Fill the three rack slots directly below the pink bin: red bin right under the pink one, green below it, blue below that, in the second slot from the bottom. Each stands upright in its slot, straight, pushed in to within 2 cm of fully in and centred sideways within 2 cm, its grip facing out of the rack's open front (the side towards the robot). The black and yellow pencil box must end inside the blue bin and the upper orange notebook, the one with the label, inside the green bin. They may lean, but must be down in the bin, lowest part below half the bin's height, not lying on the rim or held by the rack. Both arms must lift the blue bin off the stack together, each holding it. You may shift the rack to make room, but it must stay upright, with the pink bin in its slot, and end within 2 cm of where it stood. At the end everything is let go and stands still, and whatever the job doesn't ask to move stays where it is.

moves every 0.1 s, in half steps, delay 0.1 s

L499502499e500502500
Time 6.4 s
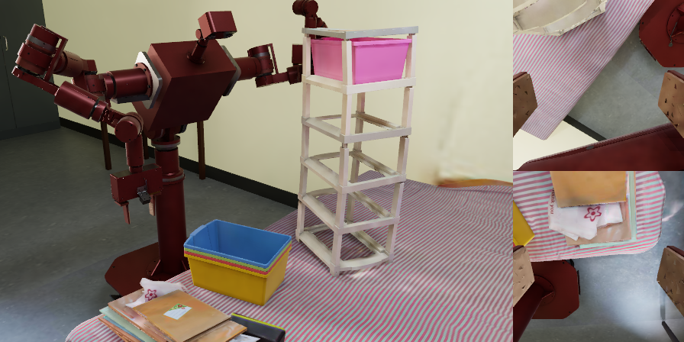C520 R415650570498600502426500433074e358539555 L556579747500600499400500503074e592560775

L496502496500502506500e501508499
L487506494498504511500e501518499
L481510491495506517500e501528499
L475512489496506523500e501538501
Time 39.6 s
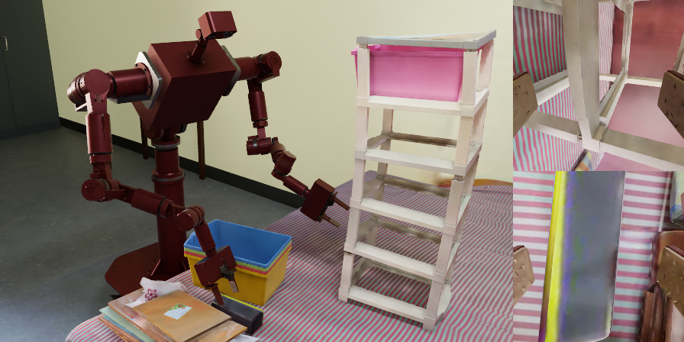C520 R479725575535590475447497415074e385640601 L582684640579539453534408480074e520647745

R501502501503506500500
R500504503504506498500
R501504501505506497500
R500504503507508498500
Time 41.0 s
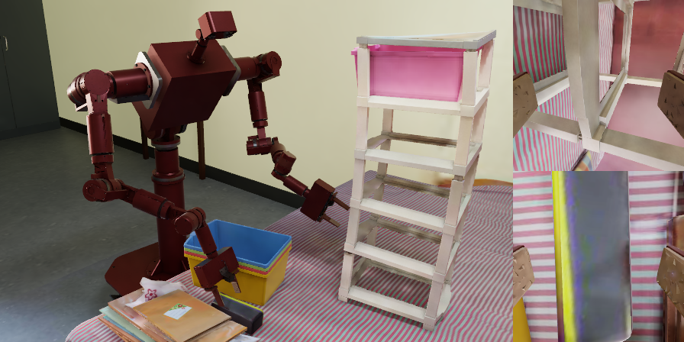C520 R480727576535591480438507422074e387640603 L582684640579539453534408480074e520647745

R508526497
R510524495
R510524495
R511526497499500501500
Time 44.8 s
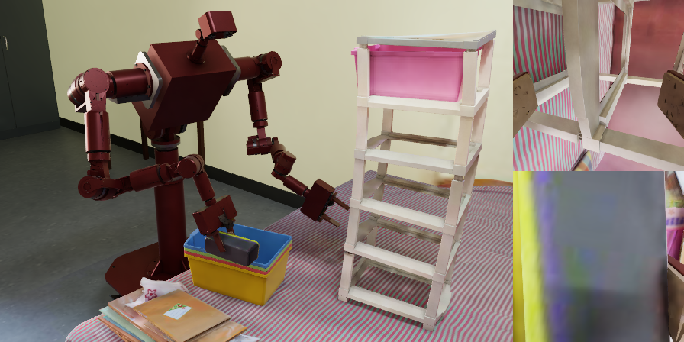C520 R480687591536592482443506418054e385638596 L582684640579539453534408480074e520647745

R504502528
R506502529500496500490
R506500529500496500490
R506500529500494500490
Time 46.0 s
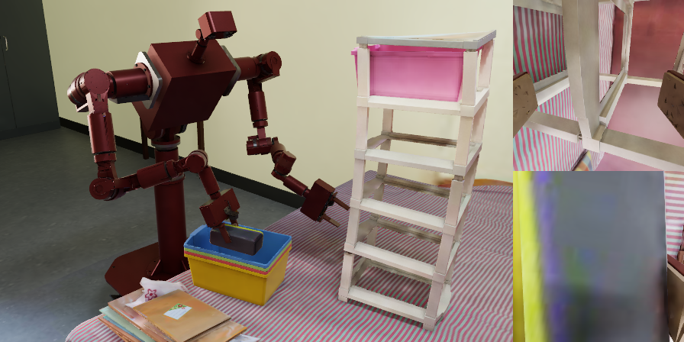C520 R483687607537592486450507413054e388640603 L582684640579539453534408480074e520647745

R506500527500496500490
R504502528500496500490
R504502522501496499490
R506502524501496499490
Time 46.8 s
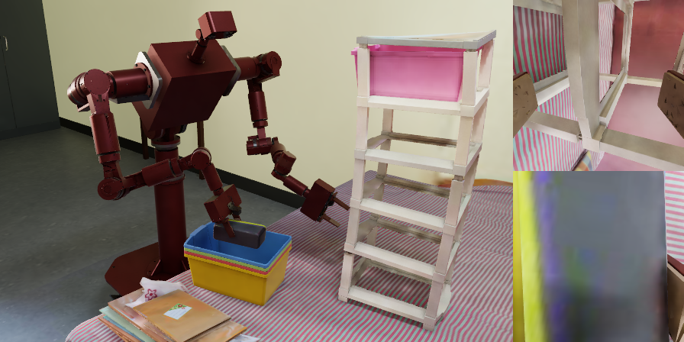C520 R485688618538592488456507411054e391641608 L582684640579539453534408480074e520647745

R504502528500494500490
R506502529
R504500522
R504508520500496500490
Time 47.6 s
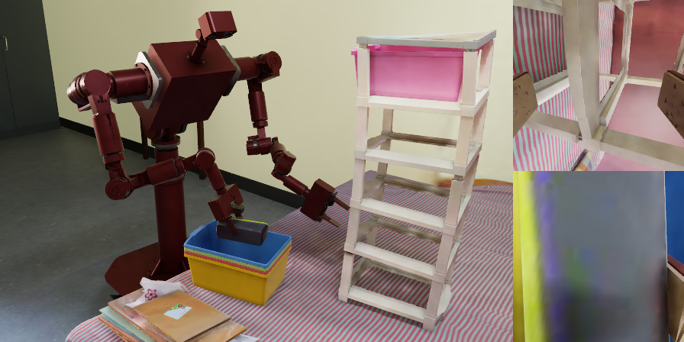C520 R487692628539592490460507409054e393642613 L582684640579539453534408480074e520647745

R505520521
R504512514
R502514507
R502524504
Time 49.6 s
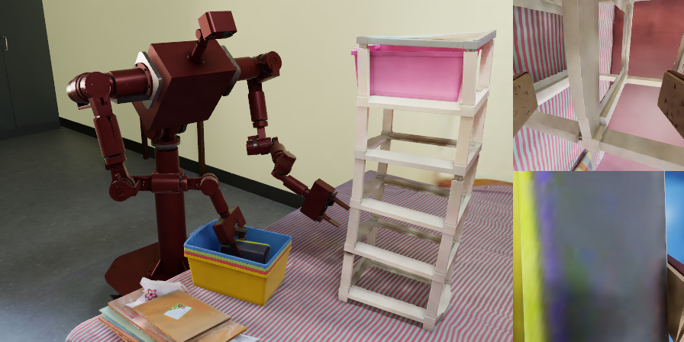C520 R489717635539592491461508408054e392644621 L582684640579539453534408480074e520647745

R501514501
R501514501
R500514500
R500514500
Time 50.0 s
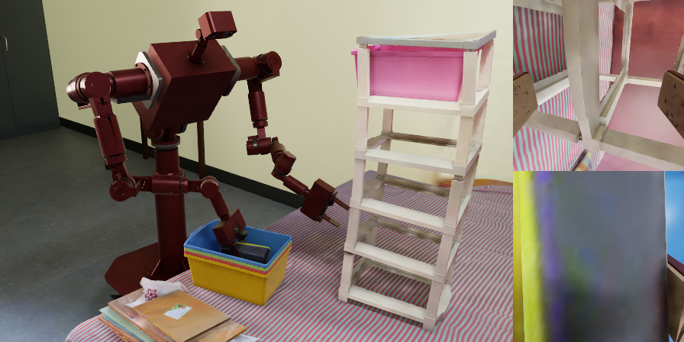C520 R489720635539592491461508408054e392644622 L582684640579539453534408480074e520647745

R501512501
R500510500
R499508501
R499508501
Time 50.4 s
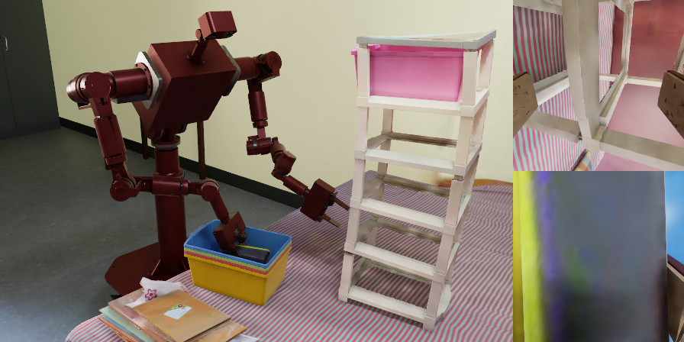C520 R489722635539592491461508408054e392644622 L582684640579539453534408480074e520647745

R500508500
R501506501
R501506501
R500506500
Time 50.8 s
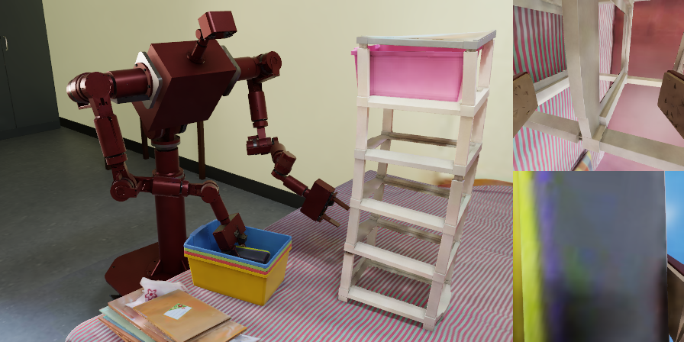C520 R489724635539592491461508408054e392644622 L582684640579539453534408480074e520647745

R500504500
R500504500
R500504500
R500504500
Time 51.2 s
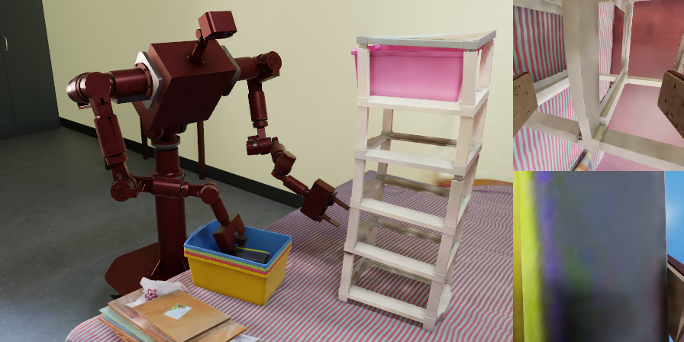C520 R489725635539592491461508408054e392644623 L582684640579539453534408480074e520647745

R500504500
R500504500
R501504501
R501504501
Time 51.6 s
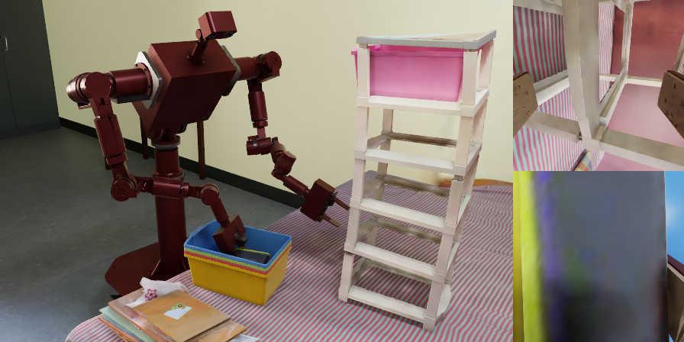C520 R489726635539592491461508408054e392644623 L582684640579539453534408480074e520647745

R500504500
R500506500
hold
hold
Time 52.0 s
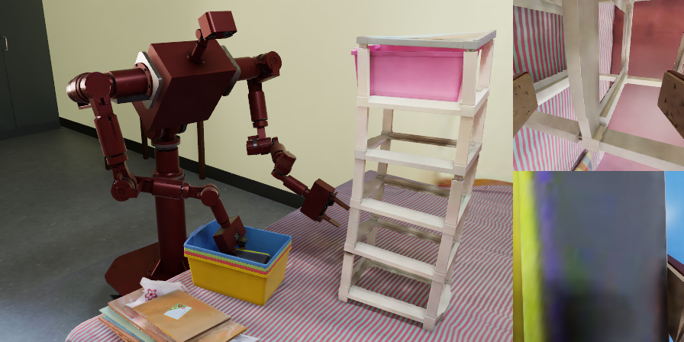C520 R489727635539592491461508408054e393644623 L582684640579539453534408480074e520647745

hold
hold
hold
R500500500500498500521
R500500500500498500521
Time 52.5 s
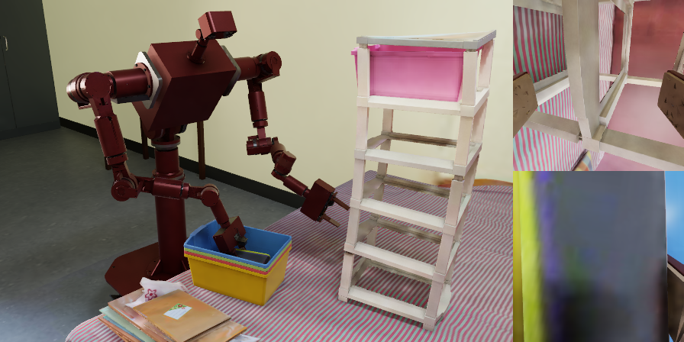C520 R489727635539592491462508408060e393644623 L582684640579539453534408480074e520647745

R500500500500500500508
hold
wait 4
R494488500
R490478502
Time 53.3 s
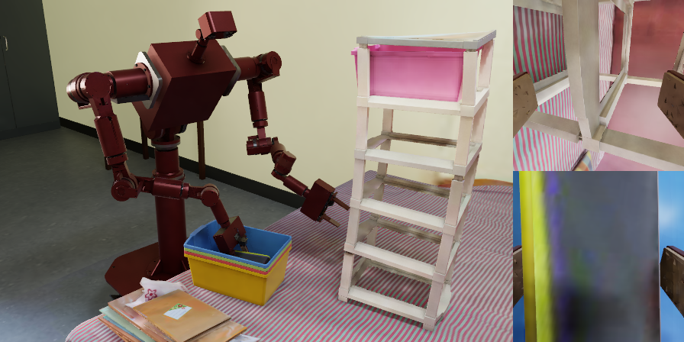C520 R489726635540591492462508408074e392644623 L582684640579539453534408480074e520647745

R489476501
R489476503
R487476502
R487478502 Le517496499
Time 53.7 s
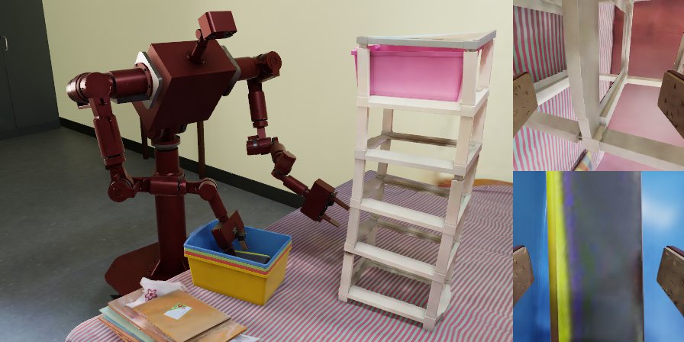C520 R488720635540591492462508408074e390644622 L582684640579539453534408480074e520647745

R491478498502500504500 Le518496500
R493476493502502507500
R495472490502502507500
R497474492502500507500
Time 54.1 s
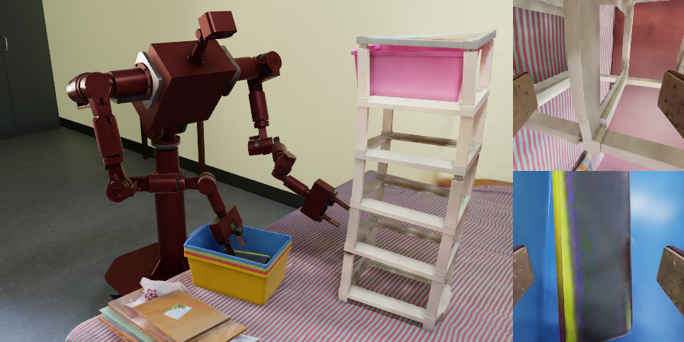C520 R485716635537593492461508408074e390644620 L582684640579539454534408480074e522646745

R497474492502500507500
R495474493500502506500
R494472492500502506500
R495476493502500507500 Le514496499
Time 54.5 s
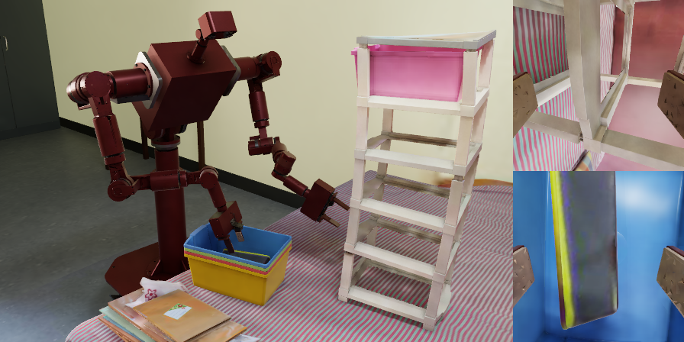C520 R484710633532595493460506408074e392643618 L582684640579539453534408480074e522646745

R494482489502500507460 L500500500500500500460e517496499
R492480485502500507460 L503500500500500500460
R491480484502500507481 L500500500500500500481
R489480482502502507492 L500500500500500500492
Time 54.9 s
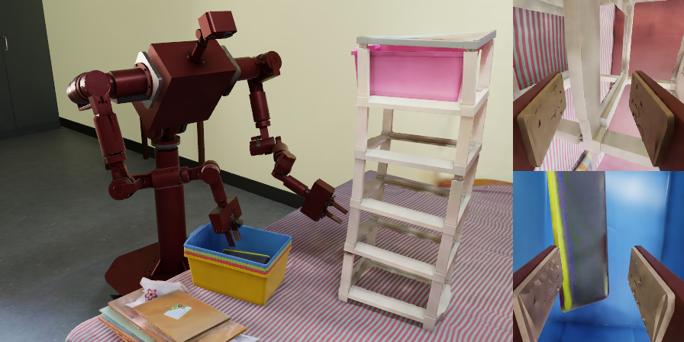C520 R482705631527596494460506409036e394642616 L582684640579539454534408480035e524646745

R489480482502502507500
R491480484500500508500
R491480484500500508500
R492484488
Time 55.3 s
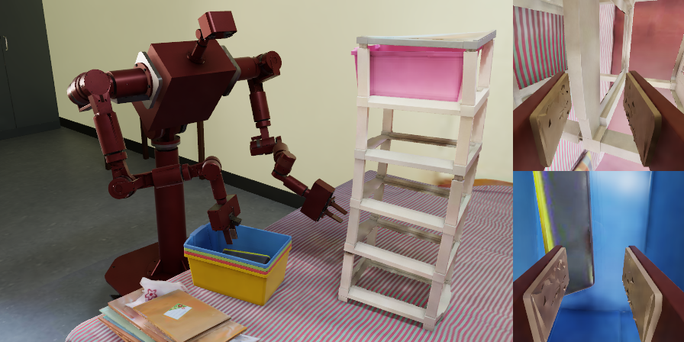C520 R480701628521598495459504409031e396640613 L582684640579539453534408480031e524646745

R492490485502502504500
R487492478502502507500
R486490477502500507500
R486490477502500507500
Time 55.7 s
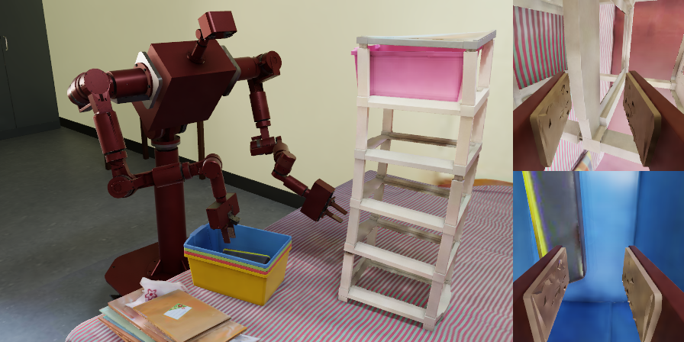C520 R478699624517598496458504409031e397639611 L582684640579539453534408480031e524646745

R486490477502502507500 Le511496499
R486492479502502507500 Le514496499
R487492478502500507500
R491494484500500506500
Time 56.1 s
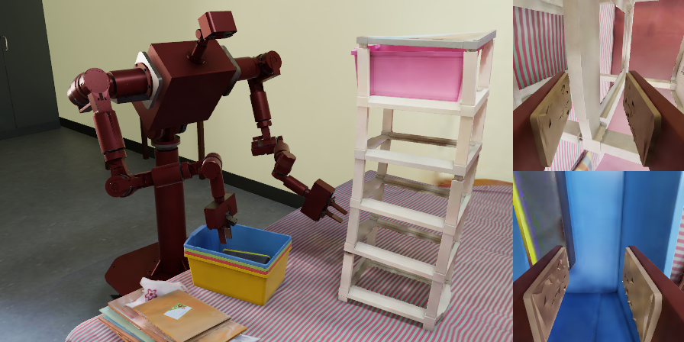C520 R475697620512599498457503410031e398638608 L582684640579539453534408480031e526646745

R491494486500500506500
R491494486502500504500
R492494485502502504500
R492496485
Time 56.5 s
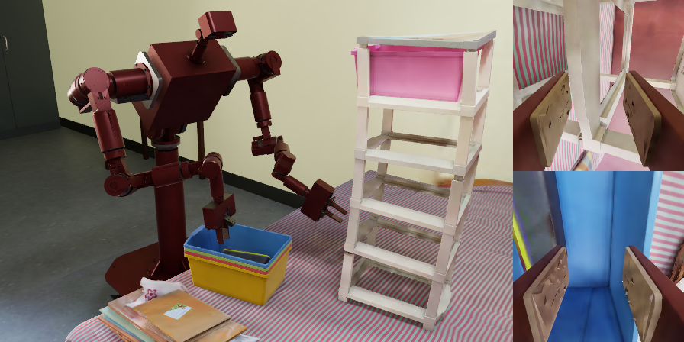C520 R473695617508600498456502410031e398637606 L582684640579539453534408480031e526645745

R494496489502500504500
R492496490
R494496489500500503500
R494496492
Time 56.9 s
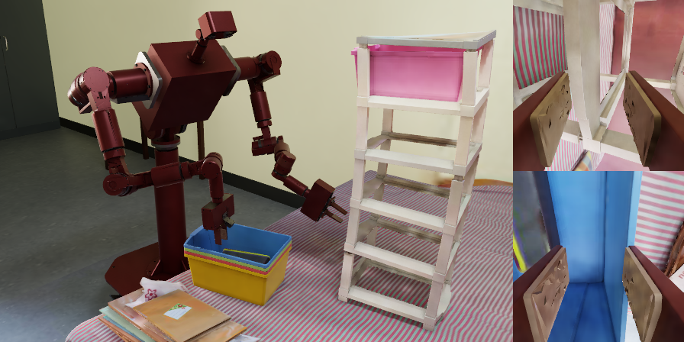C520 R471695614505600499456502410031e398636604 L582684640579539453534408480031e526645745

R495496493500500503500
R495498493
R498498493500500503500
R497498495
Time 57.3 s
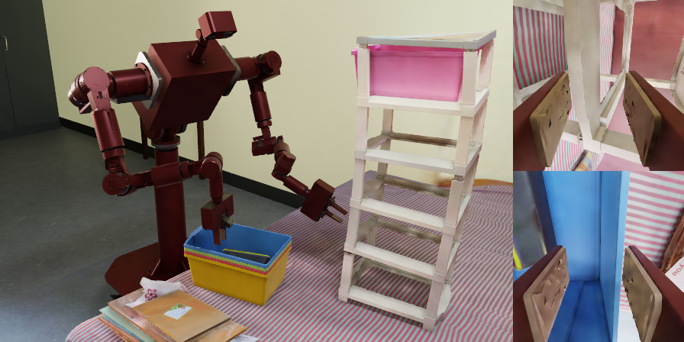C520 R470694612504600499456501410031e399636603 L582684640579539453534408480031e526645745

R497498495
R496498496501500501500
R497498495
R498498496
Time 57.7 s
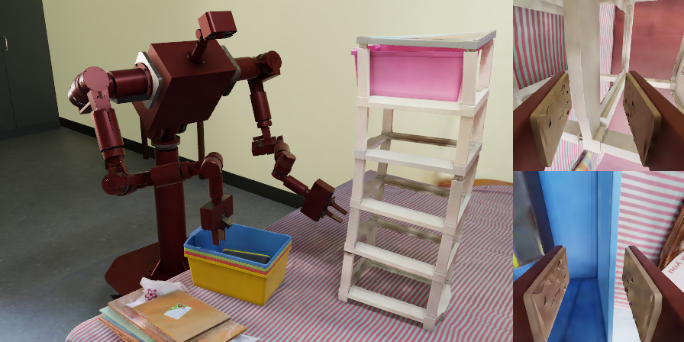C520 R470694612502600500456501410031e399635602 L582684640579539453534408480031e526645745

R497498497500500503500 Le511498499
R497498497 Le511496499
R498498496
R498498496
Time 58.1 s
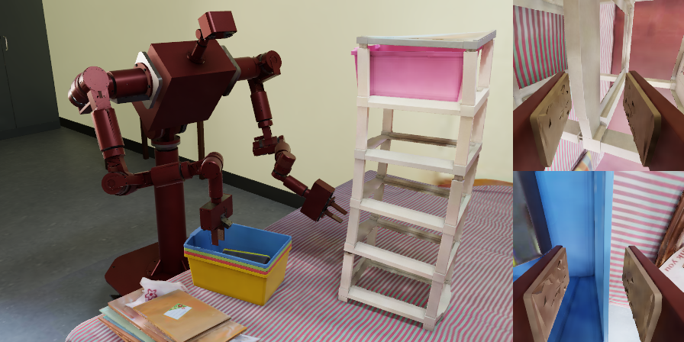C520 R469693611501600500456500410031e399635602 L582684640579539453534408480031e527645745

R497498495500500503500
R498498496
R498498496
R497500497
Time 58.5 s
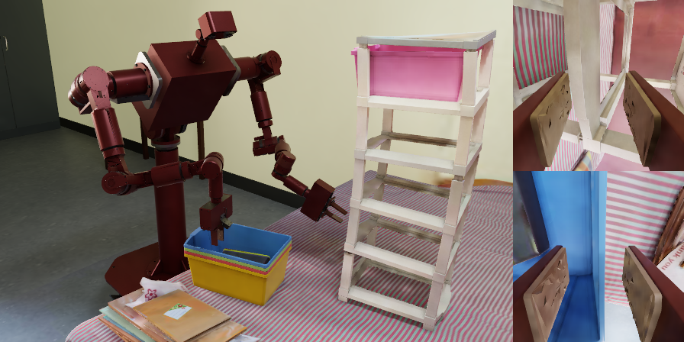C520 R469693610500600500456500410031e399635601 L582684640579539453534408480031e527645745

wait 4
L500498497e501500501
L499492489493504499500e504500504
L499486475484510499500e510500509
L497478465479516500500e516498512
L492474458475520501500e519498515
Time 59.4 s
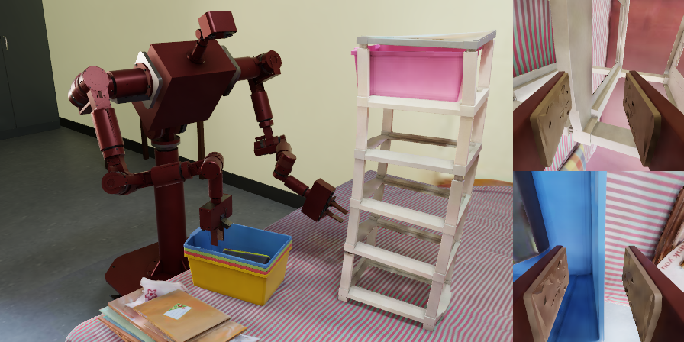C520 R468693610500600500456500410031e399635601 L582681635576534444533406488031e530645746

L483472453473524503500e524496516
L473470449471528506500e528494517
L462472450471534509500e529494521
L451476453474540511500e531492525
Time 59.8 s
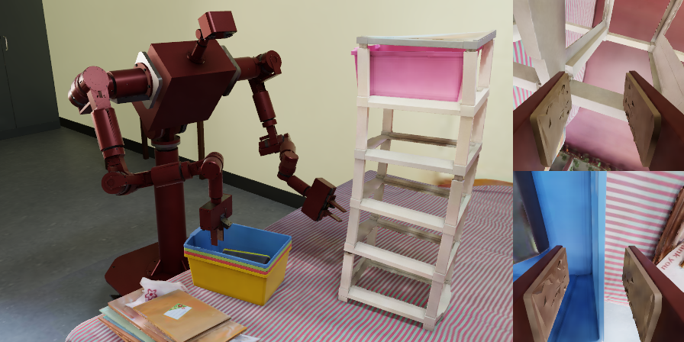C520 R468693610500600500456500410031e399635601 L577676625563524426536407501031e534644749

L437484462477542517500e534492525
L425494473481546521500e534490528
L417504485489548525500e534488528
L411516501496548526500e534488528
